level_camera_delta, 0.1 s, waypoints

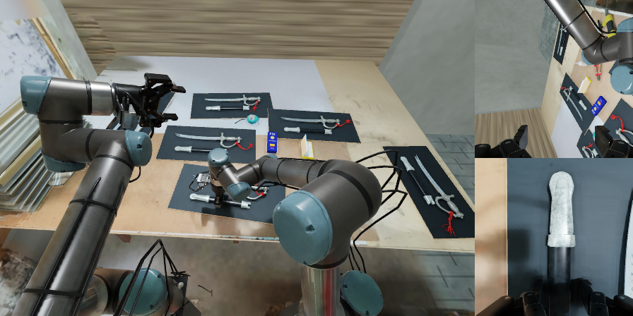R -54 936 507, -1 100 0, 15 0 99, 50. L -150 411 520, 79 41 46, -36 91 -21, 82. Camera 956, 2 78 63, 100 -2 0

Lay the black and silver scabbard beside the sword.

R501476500500502500500 L500500500500501500501
